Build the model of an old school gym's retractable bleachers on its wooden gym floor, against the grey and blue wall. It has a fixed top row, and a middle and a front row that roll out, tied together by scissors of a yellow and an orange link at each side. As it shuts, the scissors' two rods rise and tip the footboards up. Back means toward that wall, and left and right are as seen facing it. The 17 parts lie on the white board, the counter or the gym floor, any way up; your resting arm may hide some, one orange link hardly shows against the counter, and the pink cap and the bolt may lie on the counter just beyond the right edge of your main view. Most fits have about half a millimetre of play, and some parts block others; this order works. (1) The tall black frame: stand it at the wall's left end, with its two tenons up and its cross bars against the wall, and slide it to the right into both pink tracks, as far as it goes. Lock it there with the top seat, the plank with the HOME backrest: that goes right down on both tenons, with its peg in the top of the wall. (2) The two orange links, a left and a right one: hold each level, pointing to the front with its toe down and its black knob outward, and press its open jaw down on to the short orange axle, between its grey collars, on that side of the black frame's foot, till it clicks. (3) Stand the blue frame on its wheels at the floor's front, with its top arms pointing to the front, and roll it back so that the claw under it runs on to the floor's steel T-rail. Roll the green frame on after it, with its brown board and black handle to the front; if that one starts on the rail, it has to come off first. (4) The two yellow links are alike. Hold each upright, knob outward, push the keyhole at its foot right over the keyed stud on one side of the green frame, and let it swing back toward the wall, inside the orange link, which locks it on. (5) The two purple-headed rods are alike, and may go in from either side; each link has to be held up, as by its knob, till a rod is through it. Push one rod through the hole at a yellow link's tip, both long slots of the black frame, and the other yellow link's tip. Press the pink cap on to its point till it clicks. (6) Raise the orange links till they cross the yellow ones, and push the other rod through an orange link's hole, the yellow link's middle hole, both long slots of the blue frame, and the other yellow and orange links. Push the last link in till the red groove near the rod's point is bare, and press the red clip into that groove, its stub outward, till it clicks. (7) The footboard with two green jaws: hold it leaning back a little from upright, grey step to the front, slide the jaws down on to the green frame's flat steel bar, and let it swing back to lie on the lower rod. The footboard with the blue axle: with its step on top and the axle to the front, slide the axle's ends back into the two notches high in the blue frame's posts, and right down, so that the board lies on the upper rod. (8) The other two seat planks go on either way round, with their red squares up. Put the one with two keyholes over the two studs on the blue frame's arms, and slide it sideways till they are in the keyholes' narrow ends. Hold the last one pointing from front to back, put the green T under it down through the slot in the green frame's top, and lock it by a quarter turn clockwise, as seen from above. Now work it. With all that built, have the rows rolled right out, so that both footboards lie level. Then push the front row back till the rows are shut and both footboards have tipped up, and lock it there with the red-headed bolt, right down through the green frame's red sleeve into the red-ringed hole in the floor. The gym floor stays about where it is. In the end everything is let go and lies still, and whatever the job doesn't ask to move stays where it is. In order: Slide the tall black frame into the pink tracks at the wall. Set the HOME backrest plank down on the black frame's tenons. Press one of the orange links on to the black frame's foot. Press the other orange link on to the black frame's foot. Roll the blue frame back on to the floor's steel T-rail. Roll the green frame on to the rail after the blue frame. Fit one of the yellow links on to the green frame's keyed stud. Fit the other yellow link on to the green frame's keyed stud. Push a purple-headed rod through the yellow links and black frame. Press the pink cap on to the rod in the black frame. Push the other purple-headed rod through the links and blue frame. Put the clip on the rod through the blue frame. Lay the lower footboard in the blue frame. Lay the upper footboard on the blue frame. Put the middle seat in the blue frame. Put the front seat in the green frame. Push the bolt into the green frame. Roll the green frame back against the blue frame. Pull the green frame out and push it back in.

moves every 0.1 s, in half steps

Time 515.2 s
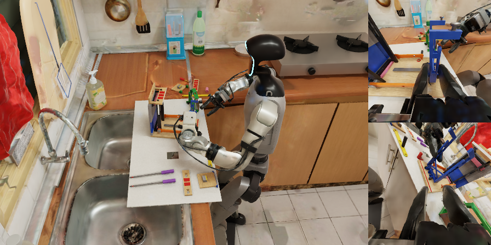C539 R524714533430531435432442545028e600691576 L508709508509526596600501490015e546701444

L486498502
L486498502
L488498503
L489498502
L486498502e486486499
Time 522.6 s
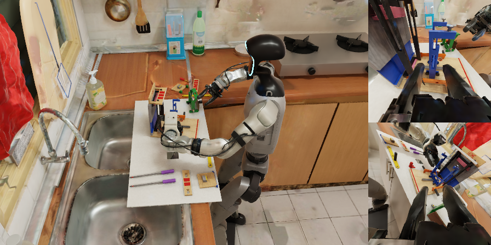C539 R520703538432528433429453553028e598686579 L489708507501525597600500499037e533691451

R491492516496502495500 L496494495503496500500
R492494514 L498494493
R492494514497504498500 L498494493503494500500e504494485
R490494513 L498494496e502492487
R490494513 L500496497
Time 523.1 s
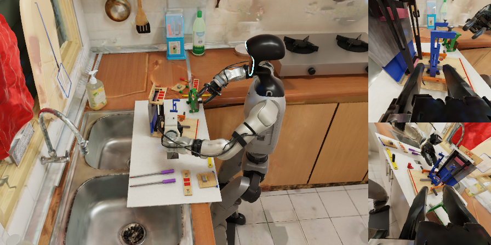C539 R519702539432528433428456554028e597685579 L489708506498525597600499502037e534690449

R490494513497504498500 L502496501
R493496512 L497494498
R494496511 L498494496
R494494511 L498496496502496501500
R494494511500502497500 L498496496
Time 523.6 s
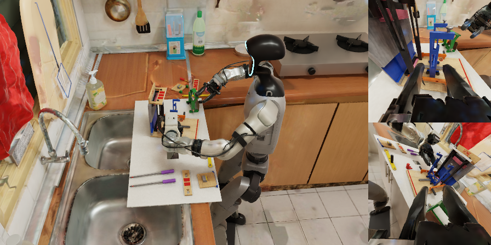C539 R518701540431528433428458555028e596685579 L489707506497524597600500503037e534690449

R492494511 L497496498
R492494511
R493494512 L498500496
R494496511498502499500 L500498497501498498500
R494496511
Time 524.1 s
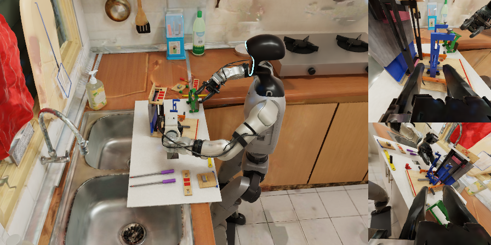C539 R518700541432528433428459556028e596685580 L488707506497524597600499504037e534690448

R493494510498502499500 L501500498
R493494510 L500500497500498500500
R494496508
R496500509
R497500508
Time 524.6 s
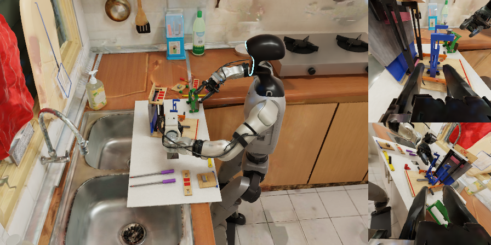C539 R517700542432528433428459556028e595685580 L488707505496523597600499505037e534690448

R498498506
R498498506
R498498506
R499500504
hold
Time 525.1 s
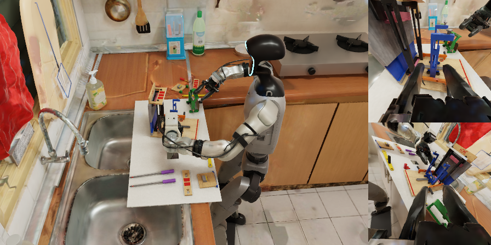C539 R517700542431528433428460557028e595684580 L488707505496523597600499505037e534690447

hold
R493494510496504499500 L500500497500498500491
R487488518491504498500 L499500494500494500491
R482486524491506498500 L500498493501494498494
R481486526490506497500 L500496493501494498500
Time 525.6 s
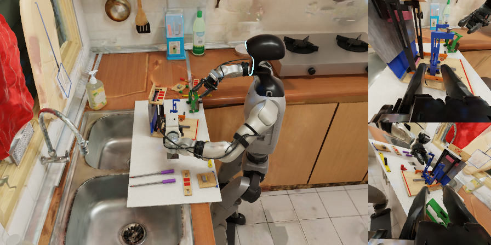C539 R515698545430526434429462560028e594684580 L488707504493523597600499508028e536691446

R482488527490506497500 L499494494501494498500
R482486527490506497500 L499494494500492500500
R482488527490506497500 L499494494500492500500
R486492519491506498500 L501496496
R486492519491506498500 L498496496503496500500
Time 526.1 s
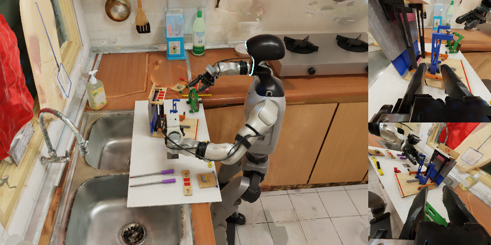C539 R511695550427523435432467565028e592685580 L488706503488523597599498513028e537691443

R484494521490506500500 L498496493503494500500
R481490526488506499500 L499496492501492498500
R481492526487506500500 L499494492501492498500
R481490526488506499500 L500494493501494498500
R481492526488506499500 L499494492503494500500
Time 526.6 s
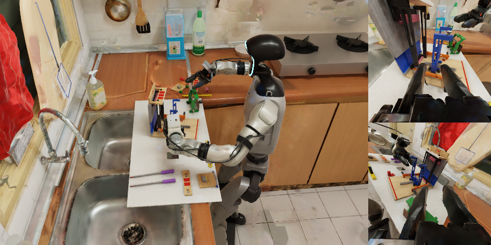C539 R507693556424517437435472570028e590687580 L488705501484523596598497518028e539691441

R485492524488504499500 L498496493502494501500
R482498521488504499500 L508500499500496500500
R480502517488504499500 L520504503
R475504516488504499500 L531506505497502498500
R475506516487504498500 L533504509
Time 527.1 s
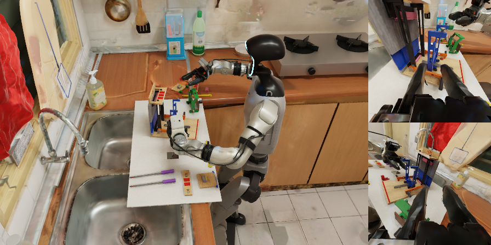C539 R503692560422512438437478575028e586689579 L492706501482524595598496519028e542692439

R475506516487504498500 L531504508497502498500
R476506515487504498500 L534506508
R479506512490504497500 L530504507498502496500
R488504506494502498500 L528504513
R494502501 L525504516
